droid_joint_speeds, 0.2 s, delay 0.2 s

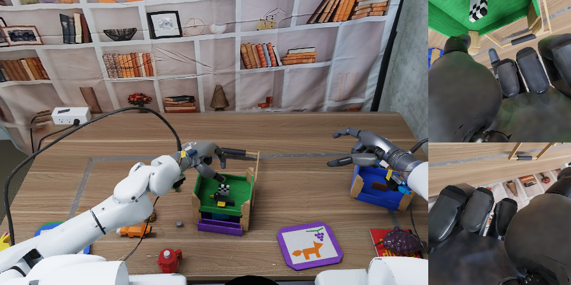R joints -103 -66 35 -123 18 -4 9, 494 -299 272, 26 64 -72, -92 39 1, 95, tips -75 -110 230, -76 -227 227, -28 -136 138, -7 -141 132, 7 -152 120. L joints 30 52 49 -126 23 29 -16, 525 9 178, 2 -40 -92, 100 -1 3, 35, tips -65 146 221, -67 191 221, -32 148 125, -15 158 120, 5 162 111. Camera -182 47 963, 73 -2 -68, -4 -100 -1

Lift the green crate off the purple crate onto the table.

[0.01, 0.00, -0.01, 0.00, 0.00, 0.00, 0.01, 0.00, 0.000, 0.000, 0.000, 0.000, 0.000, 0.000, 0.000, 0.000, 0.000, 0.000, 0.000, 0.000, 0.000, 0.000, 0.000, -0.14, -0.04, 0.18, 0.02, 0.23, 0.03, -0.17, 0.65, 0.000, 0.000, 0.000, 0.000, 0.000, 0.000, 0.000, 0.000, 0.000, 0.000, 0.000, 0.000, 0.000, 0.000, 0.000]
